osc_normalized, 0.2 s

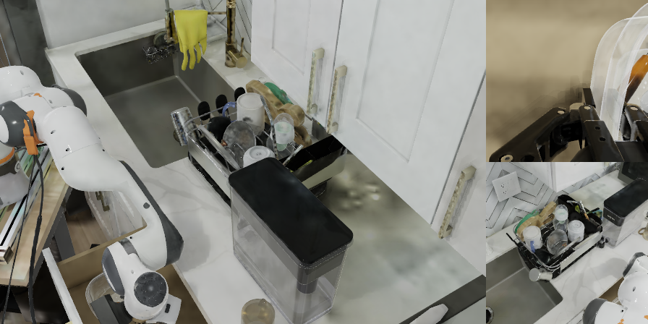R 474 -383 -181, -28 35 -89, -56 70 45, 16. Camera 807 -1160 1106, -5 73 -68, 100 8 1

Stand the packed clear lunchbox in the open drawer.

[-0.003, 0.006, 0.006, 0.007, 0.000, -0.003, 0.58]
